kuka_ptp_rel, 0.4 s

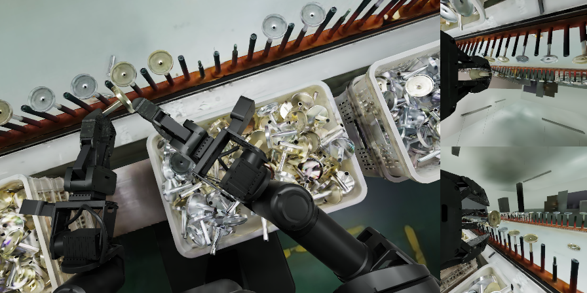R joints 22 -24 22 -137 -106 3 -27, 383 1 300, 75 61 -25, -25 -9 -96, 82. L joints 31 19 -24 -139 96 -15 20, 401 79 292, 93 -29 -21, 24 8 97, 14. Camera 200 -118 827, 11 -3 -99, -31 -95 -1

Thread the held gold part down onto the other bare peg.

R: PTP_REL {A1 -1.86, A2 1.13, A3 0.79, A4 1.56, A5 0.27, A6 0.09, A7 -0.50}
R: GRIP(82.0)
L: PTP_REL {A1 -0.23, A2 0.56, A3 -0.45, A4 0.00, A5 0.09, A6 -0.64, A7 -0.01}
L: GRIP(0.0)
